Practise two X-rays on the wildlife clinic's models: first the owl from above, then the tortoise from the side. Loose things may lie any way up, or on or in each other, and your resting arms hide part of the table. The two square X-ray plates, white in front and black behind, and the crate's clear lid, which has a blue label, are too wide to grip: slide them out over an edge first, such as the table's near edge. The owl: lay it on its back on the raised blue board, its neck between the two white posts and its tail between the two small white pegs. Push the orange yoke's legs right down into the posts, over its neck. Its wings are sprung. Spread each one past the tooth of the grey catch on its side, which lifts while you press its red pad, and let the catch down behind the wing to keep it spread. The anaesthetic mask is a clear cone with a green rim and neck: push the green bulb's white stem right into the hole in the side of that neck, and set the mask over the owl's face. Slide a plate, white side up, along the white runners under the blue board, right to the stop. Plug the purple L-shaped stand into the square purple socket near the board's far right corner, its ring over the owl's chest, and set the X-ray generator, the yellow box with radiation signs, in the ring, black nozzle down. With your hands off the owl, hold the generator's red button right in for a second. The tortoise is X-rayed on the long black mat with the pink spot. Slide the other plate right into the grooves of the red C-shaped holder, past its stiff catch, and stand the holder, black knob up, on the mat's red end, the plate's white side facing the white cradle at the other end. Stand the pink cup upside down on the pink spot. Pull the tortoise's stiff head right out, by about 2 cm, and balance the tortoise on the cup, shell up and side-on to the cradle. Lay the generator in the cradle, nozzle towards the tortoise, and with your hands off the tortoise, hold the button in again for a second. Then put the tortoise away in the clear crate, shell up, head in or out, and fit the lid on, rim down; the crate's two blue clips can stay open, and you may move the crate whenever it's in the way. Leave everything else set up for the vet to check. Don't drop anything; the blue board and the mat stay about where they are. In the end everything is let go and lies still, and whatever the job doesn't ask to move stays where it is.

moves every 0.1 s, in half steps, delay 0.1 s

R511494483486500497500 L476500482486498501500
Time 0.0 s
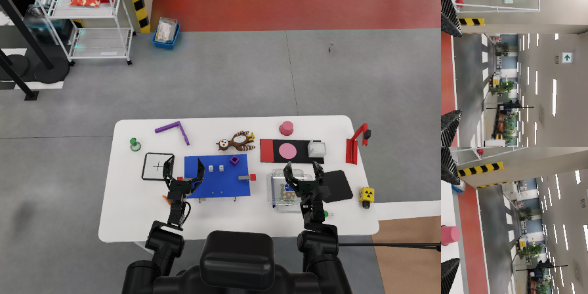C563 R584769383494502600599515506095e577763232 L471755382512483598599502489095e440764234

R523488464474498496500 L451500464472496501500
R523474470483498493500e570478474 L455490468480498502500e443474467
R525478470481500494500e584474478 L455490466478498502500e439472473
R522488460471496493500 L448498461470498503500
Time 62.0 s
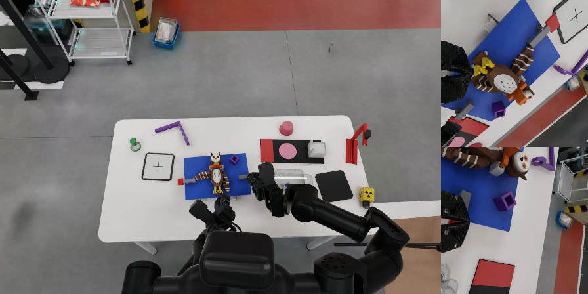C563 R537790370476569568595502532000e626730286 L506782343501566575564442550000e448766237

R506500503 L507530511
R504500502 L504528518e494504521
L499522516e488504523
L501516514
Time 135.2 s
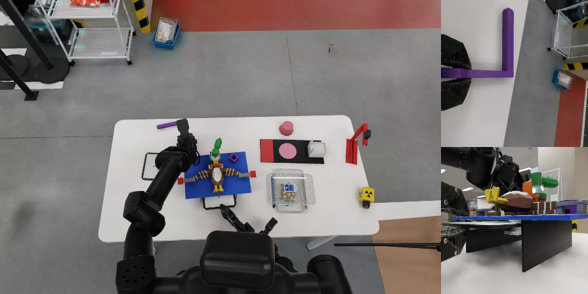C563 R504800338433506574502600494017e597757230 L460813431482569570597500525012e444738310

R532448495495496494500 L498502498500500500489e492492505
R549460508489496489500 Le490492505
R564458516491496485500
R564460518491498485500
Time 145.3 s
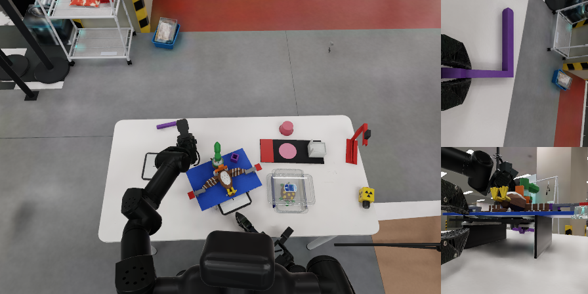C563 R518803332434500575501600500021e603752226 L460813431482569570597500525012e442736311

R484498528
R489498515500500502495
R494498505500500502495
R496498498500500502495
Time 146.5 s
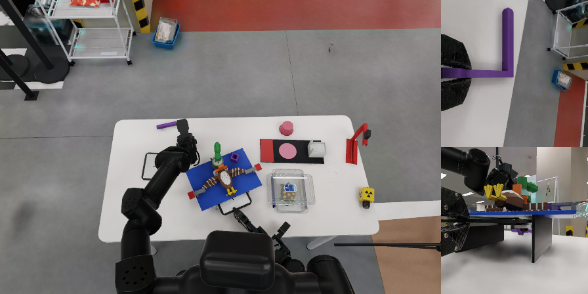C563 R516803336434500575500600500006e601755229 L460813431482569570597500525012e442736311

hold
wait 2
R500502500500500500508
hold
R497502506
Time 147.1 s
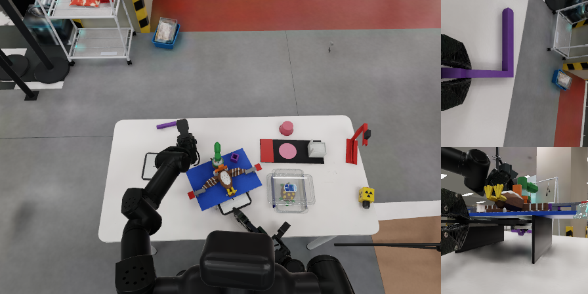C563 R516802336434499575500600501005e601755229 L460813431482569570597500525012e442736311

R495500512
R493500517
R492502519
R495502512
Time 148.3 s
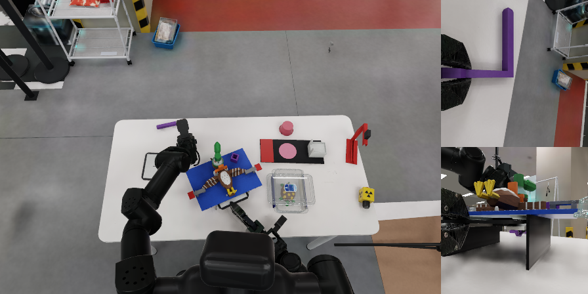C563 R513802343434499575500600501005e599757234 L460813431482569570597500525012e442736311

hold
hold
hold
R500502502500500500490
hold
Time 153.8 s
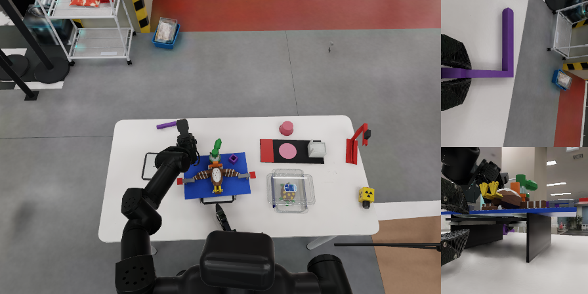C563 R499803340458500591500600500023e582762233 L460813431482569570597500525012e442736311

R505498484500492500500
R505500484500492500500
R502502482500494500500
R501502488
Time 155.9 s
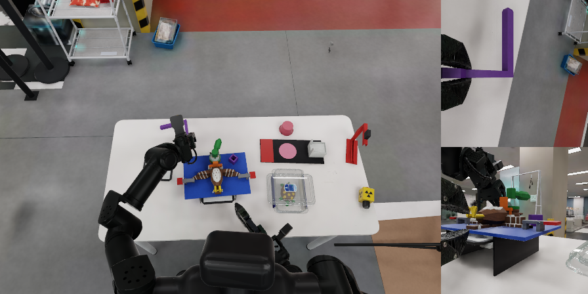C563 R519792339443509582505600493023e615748237 L467795421499574567597484519012e426735306

R549476532495480488500e564446538 L528432481500508478490
R549478532493480489500e560440541 L534432477498510476490
R549480532493482489500 L527430484500508476490
R547478530493480489500 L526432482502508476490
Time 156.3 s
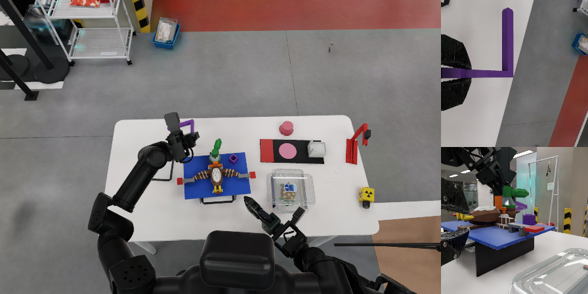C563 R528789344433518572513598488023e628737245 L473784415516575564594468513012e419734303

R549478532493480487500 L532430477500510474490
R549478534495482486500 L530434479500508476490
R549480534495482488500 L526432482500508478490
R551480534493480489500 L532432475500510476490
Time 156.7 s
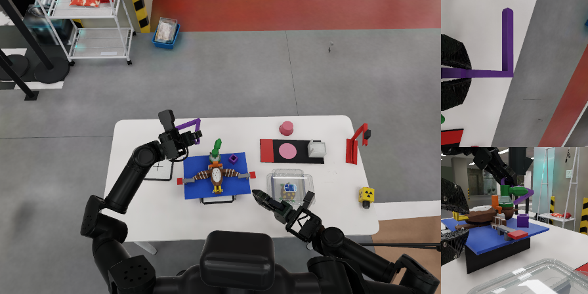C563 R536785349425527560522596484023e637725255 L480773409533572561588453508012e415733300

R551480535493482487500 L528434479500508478490
R530486525497490492500 L528436479500508476490
R513494515 L530432477498510474490
L526436480498508478490
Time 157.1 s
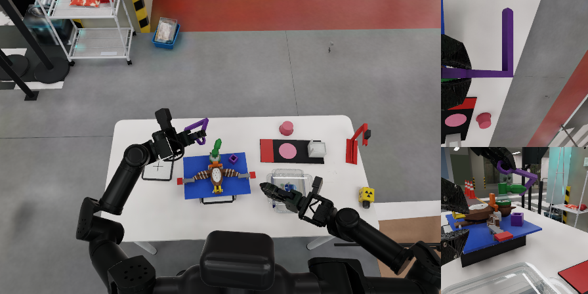C563 R543782353421534551529594483023e639718261 L487762403550566556578438504012e413732299

L526434480500508478490
L532430475500510474490
L528438477500508476490
L528438477500508478490
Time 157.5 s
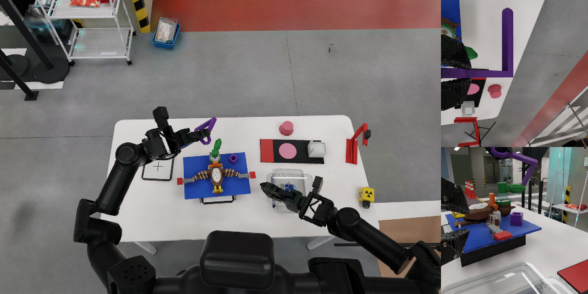C563 R543782354421534551529594483023e639718261 L492752398563559551568427501012e411732298

L532434475498508476490
L528436477498508478490
L530438475498510476490
L534434471497510472490
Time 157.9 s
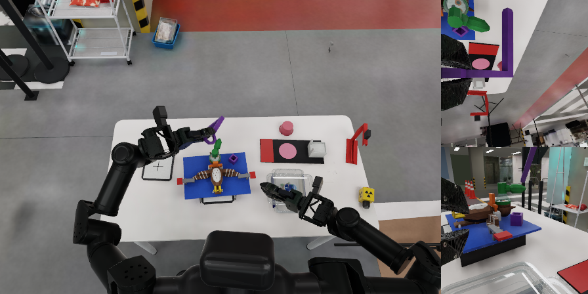C563 R543782354421534551529594483023e639718261 L499740392576548544554416499012e411732297

L528446475498508476490
L523468470498510474490
L524482458497512466490
L512518457495512468490
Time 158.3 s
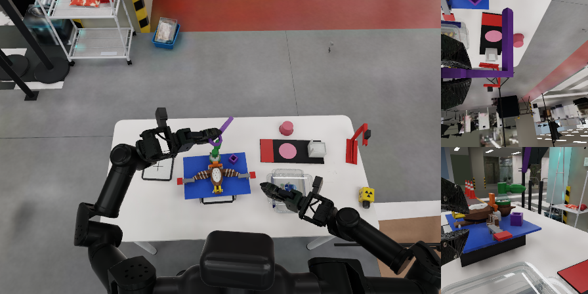C563 R543782354421534551529594483023e639718261 L505731385587532536536407497012e411735296

L502546458495512470490
L497546468494508478490e511536471
L496550476494506480490
L498546480498506478490
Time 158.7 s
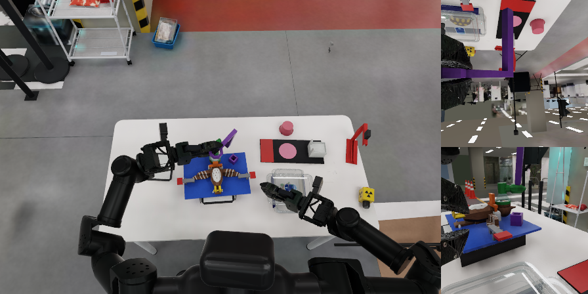C563 R543782354421534551529594483023e639718261 L506740376595516528518402498012e413742290

L495554484496504482490
L497532492497502488490
L498520500499502492490
L498518502501502492490
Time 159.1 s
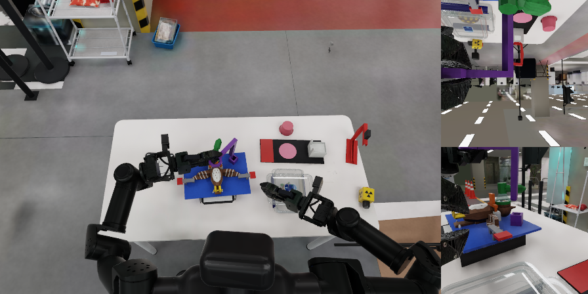C563 R543782354421534551529594483023e639718261 L506750372597507524507400501012e416746287

L499518506499500494490
L499512506500500496490
L498508504502500496490
L499504506
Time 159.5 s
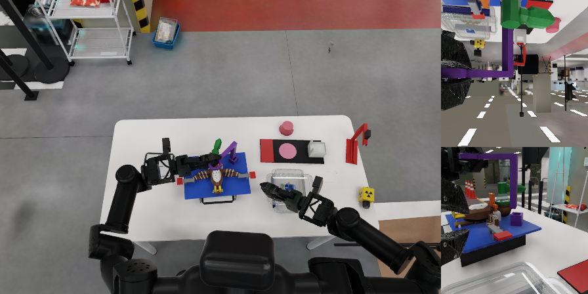C563 R543782354421534551529594483023e639718261 L505755372597504523504400502012e418747288

L499502506502500496490
L500504504e497490510
L501504506502502496490e495488512
L501502506
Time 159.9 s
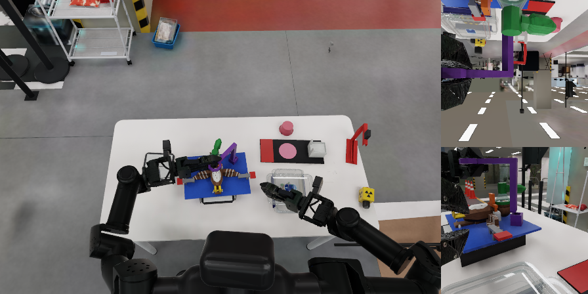C563 R543782354421534551529594483023e639718261 L505757372597501523501400502012e419747288

L501496508
L501492506
L501492506
L503492506
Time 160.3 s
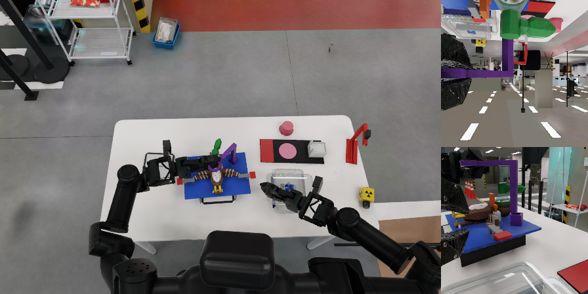C563 R543782354421534551529594483023e639718261 L505759372598501522500400502012e419746290

L503492506
L502494504
L500496502
hold
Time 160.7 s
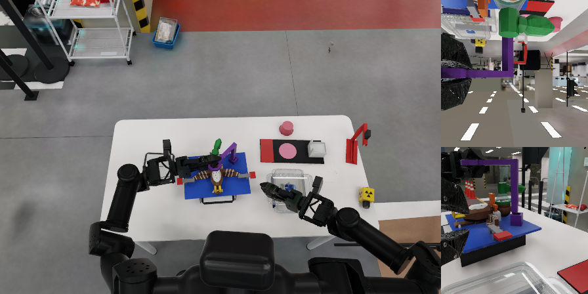C563 R543782354421534551529594483023e639718261 L505758372598501522500400501012e419746290

hold
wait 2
L506498501502496500490
L514498501504492498490
L512504495502494498490
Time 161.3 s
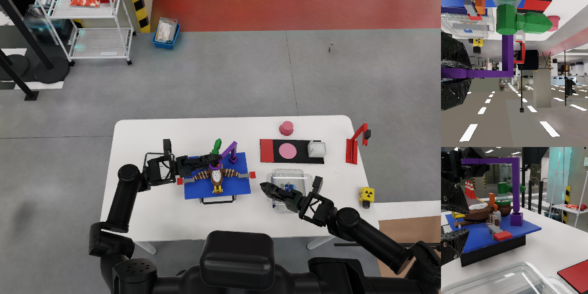C563 R543782354421534551529594483023e639718261 L506757373597500524500400500012e419746289

L505510493
L498510498
L498508500
L500512500
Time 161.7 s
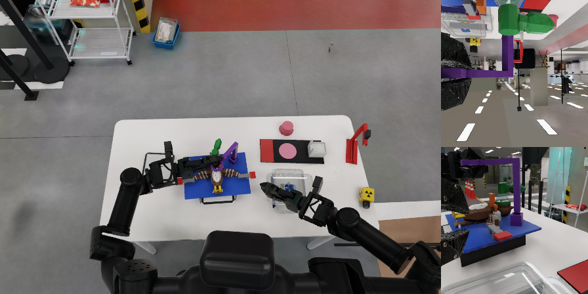C563 R543782354421534551529594483023e639718261 L507758372597500525500400499012e419748287

L500514500
L500516498
L500518498
L502516498
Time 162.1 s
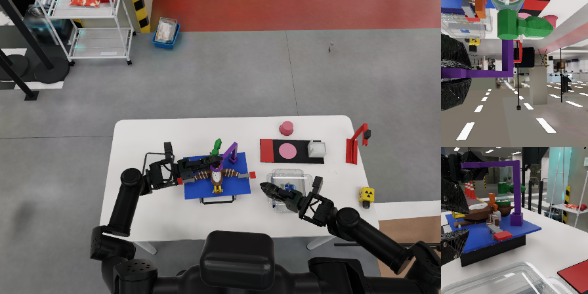C563 R543782354421534551529594483023e639718261 L507760373597498526499400499012e419748287

L502514498
L502514498
L502514498
L502514498
L502514498
L502514498
L502514498
L502514498
L502514498
L502514498
L502514498
L502514498
L504508496
L503504494
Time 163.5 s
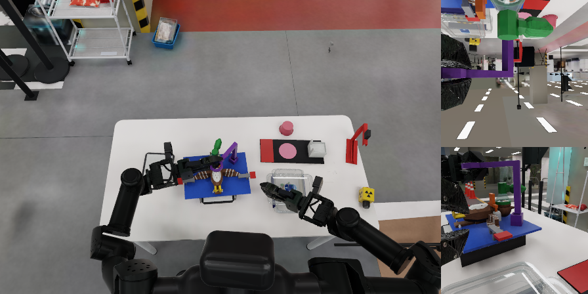C563 R543782354421534551529594483023e639718261 L507760373597498526498400498012e419748287

L501500494
L499496494
L499502494
L500510498
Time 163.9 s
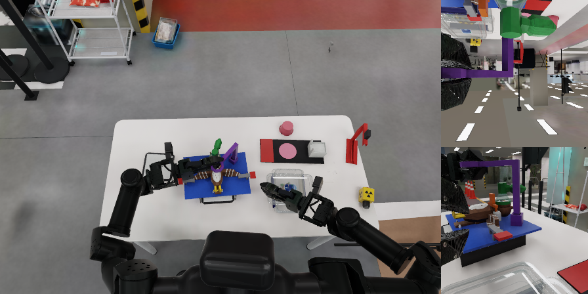C563 R543782354421534551529594483023e639718261 L507759372597499525500400499012e419748286

L498514500
L498516500
L498520498
L500522498
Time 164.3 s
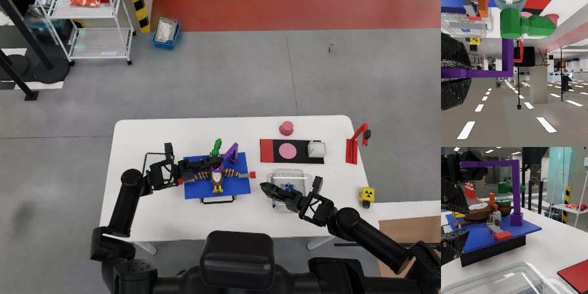C563 R543782354421534551529594483023e639718261 L507759372597498526498400498012e419749286

L500522498
L500520498
L498520498
L498520498
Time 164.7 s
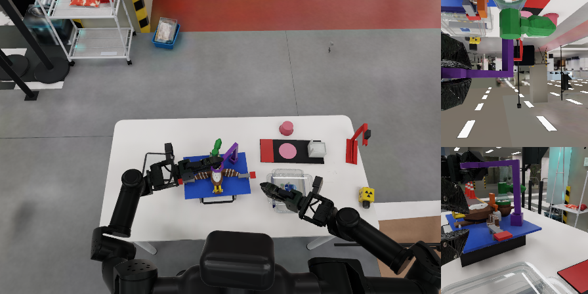C563 R543782354421534551529594483023e639718261 L507760372597497526497400498012e419749286

L500520498
L500520498
L500518498
L500518498
L500518498
L498518498
L498518498
L500518496
L500518498
L498508498
L498498498
L498490496
L496482496
L496486498
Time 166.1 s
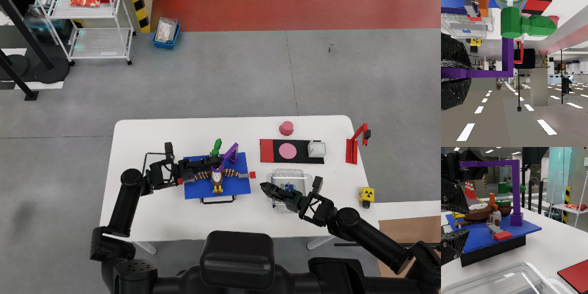C563 R543782354421534551529594483023e639718261 L507759372597500525500400500012e419749286

L498488500
L498488502
L498488502
L498488500
L498488500
L498490500
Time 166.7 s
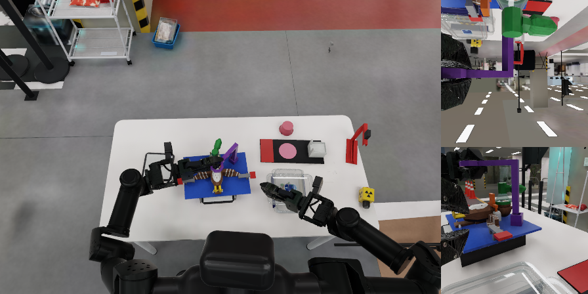C563 R543782354421534551529594483023e639718261 L507758372597500525501400500012e419748286

L500494500
hold
hold
hold
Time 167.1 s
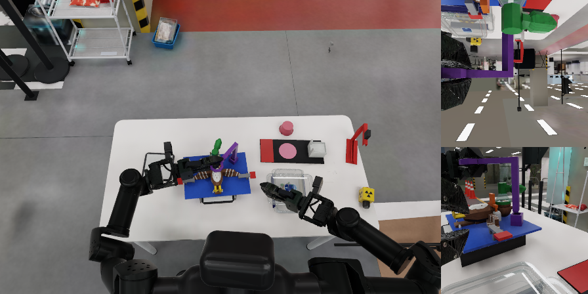C563 R543782354421534551529594483023e639718261 L507758372597500525500400499012e418748286

hold
L500502502
L500506504
L500512504
L504510500
L504512498
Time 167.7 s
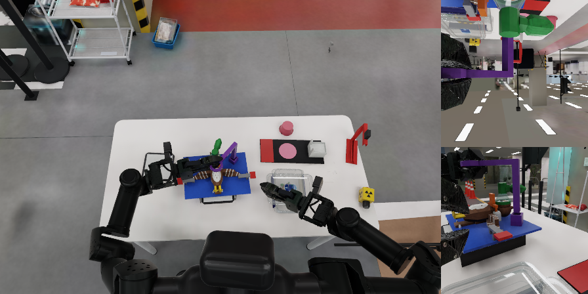C563 R543782354421534551529594483023e639718261 L506759372597500526500400499012e419748286

L504514498
L504516498
L504512498
L504508498
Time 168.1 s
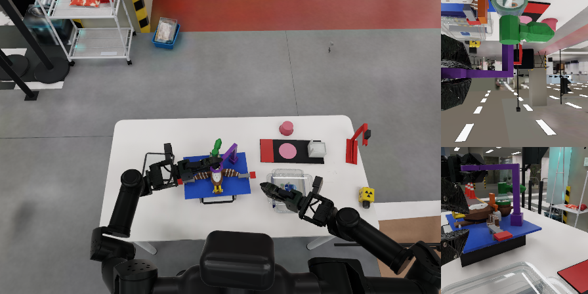C563 R543782354421534551529594483023e639718261 L507761372597500526500400499012e419749286

L504502498
L504500498
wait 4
L502508498
L502514498
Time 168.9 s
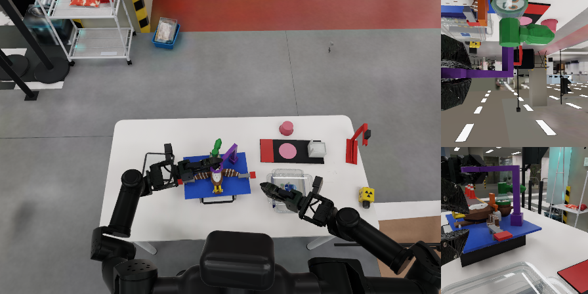C563 R543782354421534551529594483023e639718261 L507762372597499526500400499012e420749286

L502518498
L502516498
L502510498
L502508498
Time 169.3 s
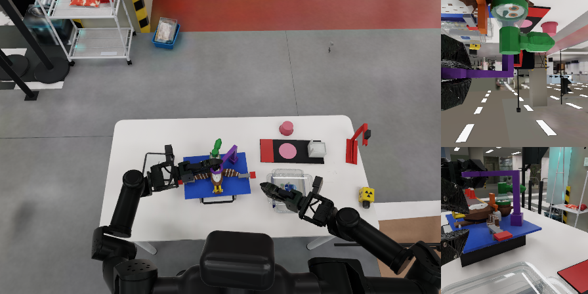C563 R543782354421534551529594483023e639718261 L507765372597499526500400499012e420749287

L502508498
L502510498
L502510498
L502506498
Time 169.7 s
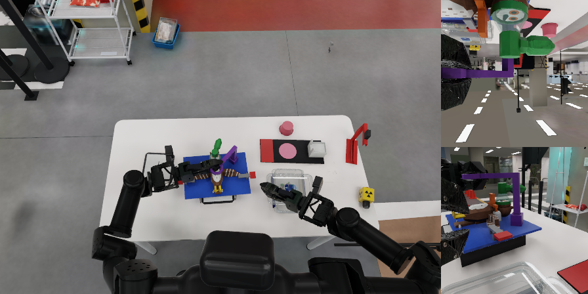C563 R543782354421534551529594483023e639718261 L507766372597499526500400499012e420749287

L502504498
L502504498
L502504498
L502504498
L502504498
L502504498
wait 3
L502502500500500500527
L502502500500500500527
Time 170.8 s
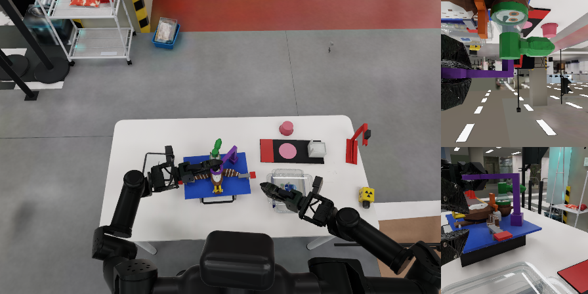C563 R543782354421534551529594483023e639718261 L507767372597499526499400499013e420749287

L498500500500500500523
L494496505500500500510
L494496505
L496496504
